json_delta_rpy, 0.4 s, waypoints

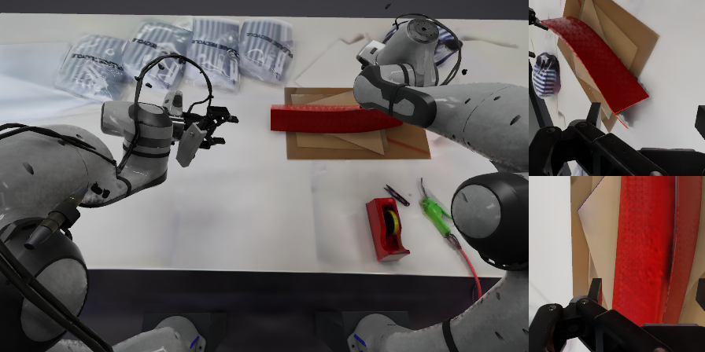R 760 -306 173, 30 2 -96, -95 -4 -30, 88. L 596 134 203, 26 -76 -59, -31 52 -80, 89. Camera 154 35 902, 38 0 -92, -1 -100 0

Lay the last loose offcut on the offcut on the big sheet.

{"right": {"position": {"x": -20.4, "y": -0.4, "z": 15.6}, "rotation": {"roll": -0.3, "pitch": 1.5, "yaw": 0.4}, "grip": 1.00}, "left": {"position": {"x": 0.3, "y": 0.0, "z": 0.3}}}
